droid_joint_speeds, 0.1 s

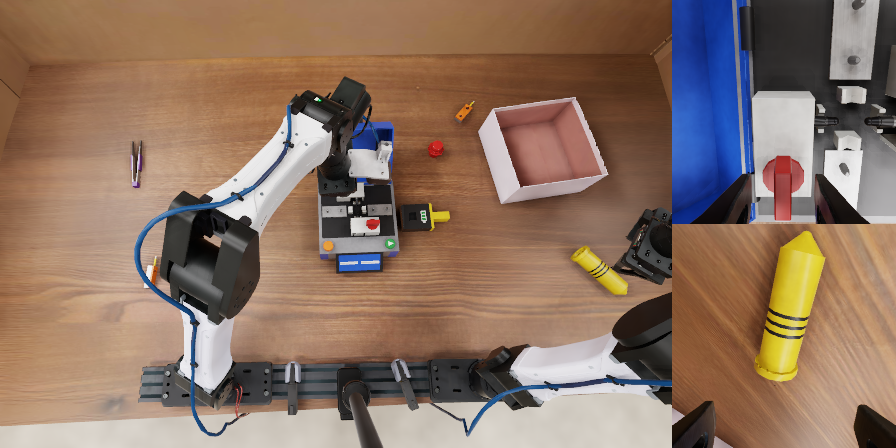R joints -49 103 83 -70 1 76, 214 -503 121, 0 0 -100, -81 59 0, 69. L joints -31 123 104 -66 8 58, 365 10 98, 1 -18 -98, -100 -3 0, 32. Camera 63 31 787, 31 -1 -95, -1 -100 0

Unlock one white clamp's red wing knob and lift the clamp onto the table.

[1.06, -0.24, -0.29, 0.28, 0.41, -0.68, 0.27, 0.01, 0.00, 0.00, 0.00, 0.00, 0.01, 0.67]
